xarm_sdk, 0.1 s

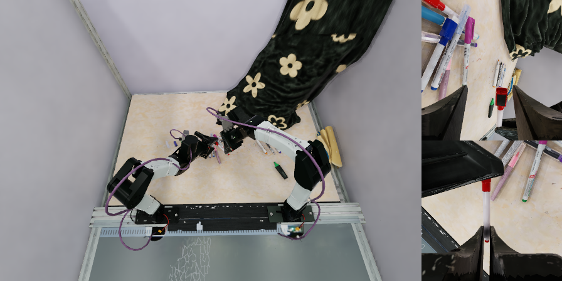R 272 -23 122, 11 53 -84, 64 -69 -35, 8. L 324 40 97, 75 -48 -46, 33 -33 88, 62. Camera -159 27 963, 50 2 -87, -1 -100 -3
right.set_servo_cartesian([272.2, -23.4, 122.1, -157.4, -24.3, 33.1])
right.set_gripper_position(73)
left.set_servo_cartesian([324.0, 39.6, 97.1, 117.4, -5.0, 55.0])
left.set_gripper_position(552)

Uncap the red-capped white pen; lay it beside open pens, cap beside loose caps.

right.set_servo_cartesian([272.4, -21.1, 132.8, -155.2, -25.6, 33.6])
right.set_gripper_position(0)
left.set_servo_cartesian([325.9, 33.5, 122.6, 112.8, -3.7, 54.8])
left.set_gripper_position(551)
